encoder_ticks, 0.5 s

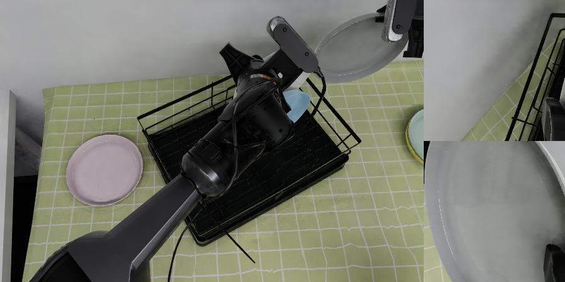R joints -5 109 -121 20 67 -96, 500 -276 324, 63 23 -74, 77 -11 63, 9. L joints -49 112 -111 37 52 -9, 430 -40 288, 78 -17 -60, -54 -66 -52, 10. Camera 89 66 732, 42 -4 -91, -8 -100 0
1994,3290,674,2274,2815,958,9,1494,3318,785,2472,2644,1949,10

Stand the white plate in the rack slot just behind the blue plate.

1994,3290,674,2274,2815,958,0,1496,3309,873,2513,2582,1886,0
